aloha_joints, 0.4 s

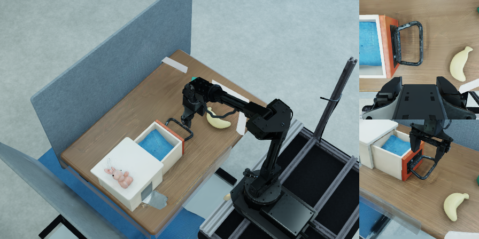R joints -6 0 23 4 63 -11, 280 -28 128, 0 3 -100, 2 -100 -3, 55. Camera -193 555 1238, 37 -41 -83, -74 -67 0
[-0.111, 0.007, 0.409, 0.062, 1.098, -0.185, 0.99]

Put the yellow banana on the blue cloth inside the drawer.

[-0.420, 0.109, 0.416, 0.065, 0.986, -0.458, 1.00]
